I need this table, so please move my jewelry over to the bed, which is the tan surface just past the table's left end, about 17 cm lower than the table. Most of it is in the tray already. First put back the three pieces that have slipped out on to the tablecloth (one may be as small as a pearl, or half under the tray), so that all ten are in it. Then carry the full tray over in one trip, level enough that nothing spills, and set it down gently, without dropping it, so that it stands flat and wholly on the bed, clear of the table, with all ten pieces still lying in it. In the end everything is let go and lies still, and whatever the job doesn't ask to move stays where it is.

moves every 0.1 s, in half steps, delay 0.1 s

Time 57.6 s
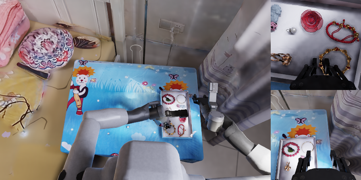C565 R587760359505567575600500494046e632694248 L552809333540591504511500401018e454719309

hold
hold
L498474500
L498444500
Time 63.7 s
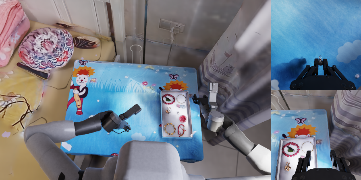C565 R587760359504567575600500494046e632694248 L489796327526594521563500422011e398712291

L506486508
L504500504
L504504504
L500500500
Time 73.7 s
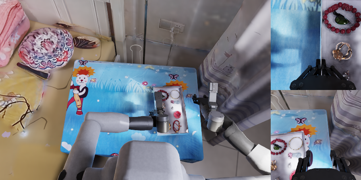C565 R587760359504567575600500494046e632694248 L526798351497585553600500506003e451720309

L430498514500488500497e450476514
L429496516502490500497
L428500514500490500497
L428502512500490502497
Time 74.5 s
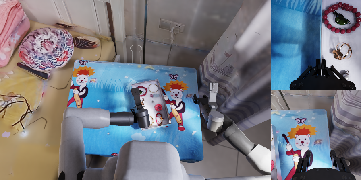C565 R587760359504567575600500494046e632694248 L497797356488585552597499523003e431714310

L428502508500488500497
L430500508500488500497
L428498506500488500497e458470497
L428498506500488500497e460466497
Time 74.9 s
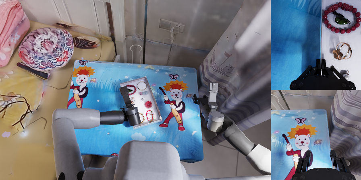C565 R587760359504567575600500494046e632694248 L481798357483585550594499533003e420710308

L424498508500488502497
L426500504500486502497
L426500502500486500497
L428500500500488500497
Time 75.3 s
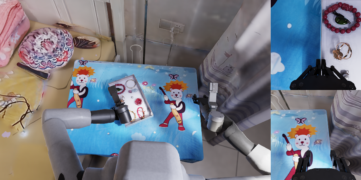C565 R587760359504567575600500494046e632694248 L468797358479585549591499540003e413706306

L426500500500486502497
L428500498500486500497e465480483
L426500496500486500497e463478479
L424500496500486502497
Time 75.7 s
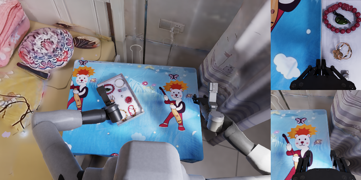C565 R587760359504567575600500494046e632694248 L451797358474585546586499550003e403703300

L426502492498486500497
L426502490500486500497
L426500490500484502497
L428502486498484500497
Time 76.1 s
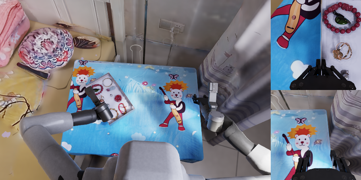C565 R587760359504567575600500494046e632694248 L438797357469585543581499558003e397701295

L428502484500484500497
L426502484500484502497
L429502480498486500497
L429502480498484500497
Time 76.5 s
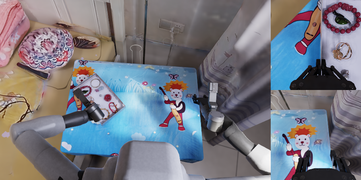C565 R587760359504567575600500494046e632694248 L424797354465585540574499567003e391698289

L427502478500484502497
L429502478500484500497e473500457
L429502474498484500497e473500455
L429504474500484500497
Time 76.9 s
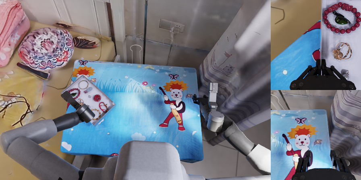C565 R587760359504567575600500494046e632694248 L409797349461585535566499575003e386697281

L431504474500484500497
L429502472498482502497
L427500474500482502497
L427500474500484502497
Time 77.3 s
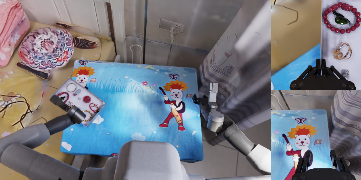C565 R587760359504567575600500494046e632694248 L394797344457585530556499583003e382694274

L425502470498482502497
L427502470500482500497
L427502470500484500497e487494462
L427500468498484502497e489496464
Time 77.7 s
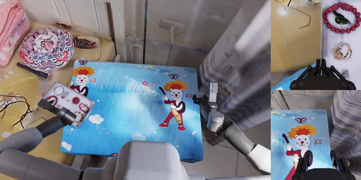C565 R587760359504567575600500494046e632694248 L380797338454585525546499589003e379692267

L429502466498482502497
L429502466500482502497
L427502464500484502497
L427500462498482502497
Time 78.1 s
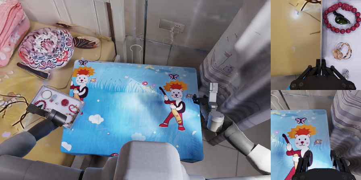C565 R587760359504567575600500494046e632694248 L367797332451585519535499594003e378689262

L429500460498482502497
L431500462500484500497
L431500458498484500497
L429500456498482502497
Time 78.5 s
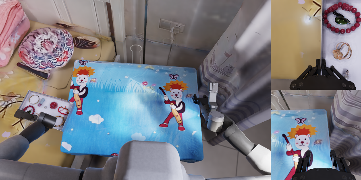C565 R587760359504567575600500494046e632694248 L354797325449585513524499597003e377687258

L431502456500482502497
L431506452498482500497
L430516446498482500497
L420524440498480500497
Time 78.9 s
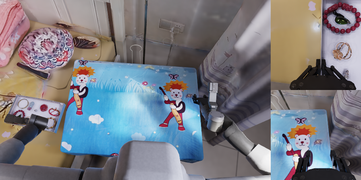C565 R587760359504567575600500494046e632694248 L345798321448585510516498599003e377691253

L422544438498480500497e505558454
L424560438496480500497e511584452
L450574444496484500497e521596461
L481576471498492498497
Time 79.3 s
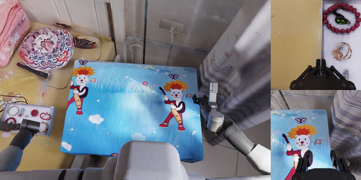C565 R587760359504567575600500494046e632694248 L334807312446584504507500600003e379701248

L498574492
L498572496
L500574496e536572507
L500574494e540570511
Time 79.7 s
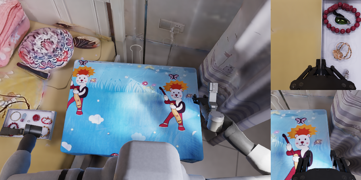C565 R587760359504567575600500494046e632694248 L333822312447585504507500600003e385716248

L502574494
L500572494
L500566494
L500556494
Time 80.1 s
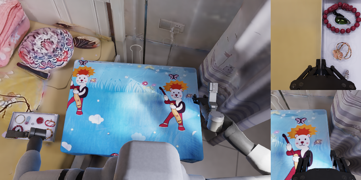C565 R587760359504567575600500494046e632694248 L334838311448585504506499600003e392728253

L500546494
L500526494
L500522494
L498522496
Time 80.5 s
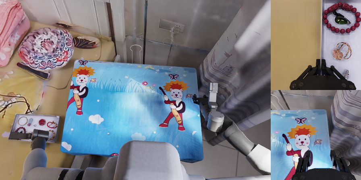C565 R587760359504567575600500494046e632694248 L333843311447585504506499600003e396732257

L502524494
L500520494
L498518494
L500516494
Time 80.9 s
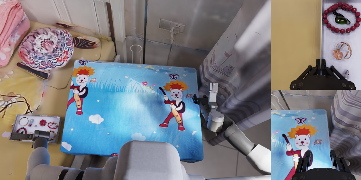C565 R587760359504567575600500494046e632694248 L333847311448585504506499600003e399734260

L500516496
L500516496
L500510494
L500504494
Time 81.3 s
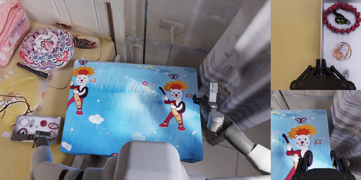C565 R587760359504567575600500494046e632694248 L334849311448585503506499600003e401735263

L498502496
L498502496
L500502496
L500502494
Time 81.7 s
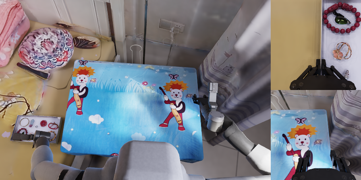C565 R587760359504567575600500494046e632694248 L333849311448585503505499600003e402735263

L500502494
L500502496
hold
hold
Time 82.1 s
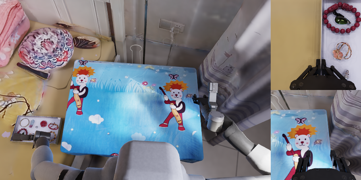C565 R587760359504567575600500494046e632694248 L333850310448585503506500600003e402735263

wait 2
L500502500
L500504500
L500504502
L500504502
L502504500
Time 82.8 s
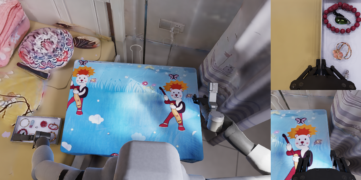C565 R587760359504567575600500494046e632694248 L333850311447585503505500600003e403736264

L502506500
L502506500
L500500500
hold
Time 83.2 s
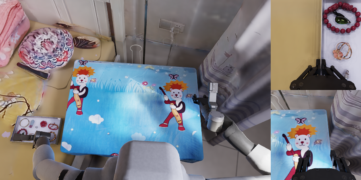C565 R587760359504567575600500494046e632694248 L333850311447585503505500600003e403736265

L502500500
hold
L502500500500500500515
L500500500500500500515
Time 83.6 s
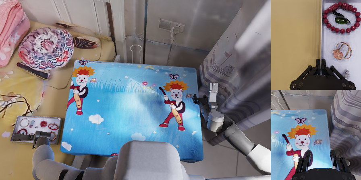C565 R587760359504567575600500494046e632694248 L333850311447585503506500600006e403736265

L500500498500500500511
hold
hold
hold
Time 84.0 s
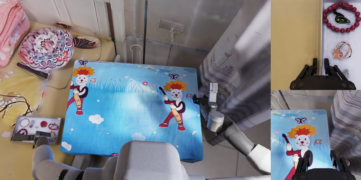C565 R587760359504567575600500494046e632694248 L333849310447585503505500600017e399733260

hold
L500464500
L500428500
L504404498
L518400495
L528418491
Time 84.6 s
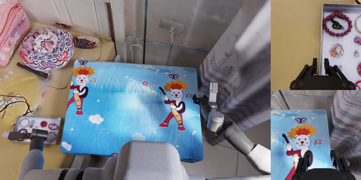C565 R587760359504567575600500494046e632694248 L335831310447585503504500600017e390724249

L534436487
L543446481e477460459
L541444483500502502500e481460463
L541446483
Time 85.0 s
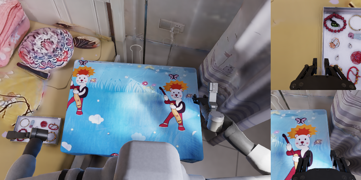C565 R587760359504567575600500494046e632694248 L342820307447585503505500600017e384715242

L541444483
L541444483498502502500
L543444483
L543446483
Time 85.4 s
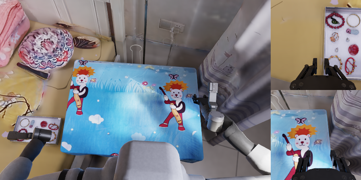C565 R587760359504567575600500494046e632694248 L350808304446584502504500600017e380705238

L541448483e493466478
L522470489e501488480
L508494494
L502502494
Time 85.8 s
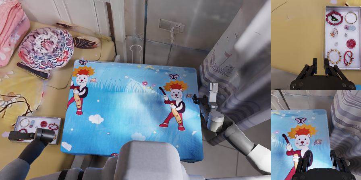C565 R587760359504567575600500494046e632694248 L355801302446584503505500600017e379700236

L502502498
hold
hold
hold
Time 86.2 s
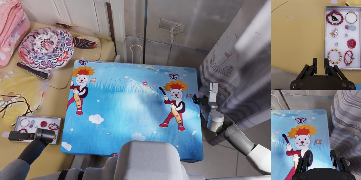C565 R587760359504567575600500494046e632694248 L355801302446584503505500600017e379700235

hold
hold
hold
hold
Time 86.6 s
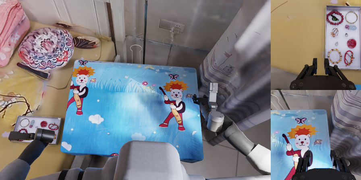C565 R587760359504567575600500494046e632694248 L356801302446584503505500600017e379700235

hold
hold
hold
hold
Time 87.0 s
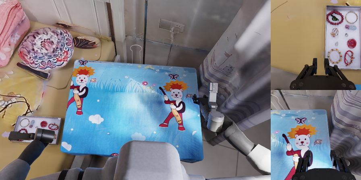C565 R587760359504567575600500494046e632694248 L355801302446584503505500600017e379700235

hold
hold
hold
hold
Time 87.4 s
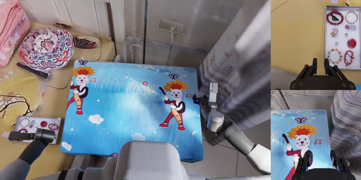C565 R587760359504567575600500494046e632694248 L355801302446584503505500600017e379700235

done
